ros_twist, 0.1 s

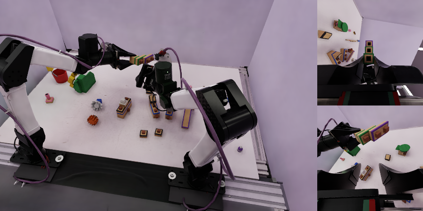R 332 -54 188, 82 55 -16, 45 -80 -41, 61. L 415 14 228, 63 -75 -19, 18 -9 98, 31. Camera -346 -219 727, 70 11 -71, 15 -99 0

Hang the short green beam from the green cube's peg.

right_twist: {linear: {x: -0.024, y: 0.035, z: 0.019}, angular: {x: 0.52, y: 0.37, z: -0.34}}
right_gripper: {position: 0.061}
left_twist: {linear: {x: 0.000, y: 0.000, z: 0.000}, angular: {x: 0.00, y: 0.00, z: 0.00}}
left_gripper: {position: 0.019}
